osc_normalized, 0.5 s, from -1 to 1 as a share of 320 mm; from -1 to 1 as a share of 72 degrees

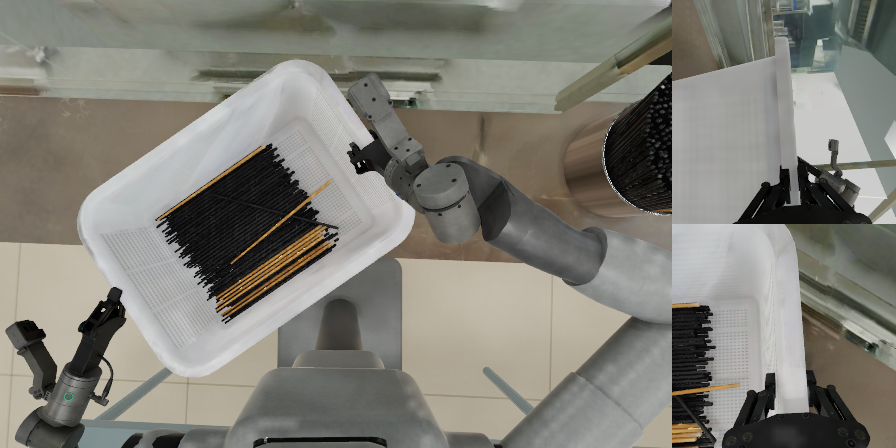R 457 -39 180, 48 34 -81, 58 -82 0, 29. L 199 369 193, 92 -40 0, 0 0 100, 8. Camera 295 -6 837, 3 2 -100, 1 -100 -2

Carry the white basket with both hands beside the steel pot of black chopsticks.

[-0.024, -0.082, 0.000, 0.001, 0.001, -0.037, 1.00, 0.034, -0.045, 0.001, -0.003, 0.002, -0.040, 1.00]
